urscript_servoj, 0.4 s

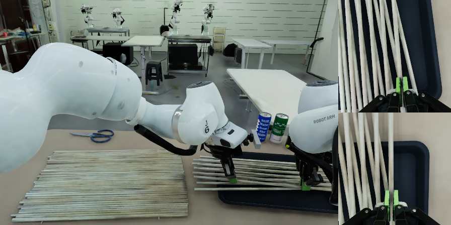R joints 12 -13 -15 -148 -19 131 108, 418 -455 50, -3 -17 -98, -99 11 1, 6. L joints -43 35 -10 -88 -16 138 56, 441 -230 50, -4 -39 -92, -99 12 0, 6. Camera -89 -15 554, 89 0 -45, 1 -100 2
servoj([0.2123, -0.2292, -0.2653, -2.5758, -0.3250, 2.2923, 1.8902]) # right
rq_move(237) # right
servoj([-0.7468, 0.6096, -0.1818, -1.5312, -0.2739, 2.4032, 0.9736]) # left
rq_move(236) # left

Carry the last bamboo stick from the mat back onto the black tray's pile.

servoj([0.2107, -0.2301, -0.2646, -2.5874, -0.3295, 2.3118, 1.8964]) # right
rq_move(204) # right
servoj([-0.7458, 0.6159, -0.1835, -1.5253, -0.2714, 2.4028, 0.9727]) # left
rq_move(203) # left
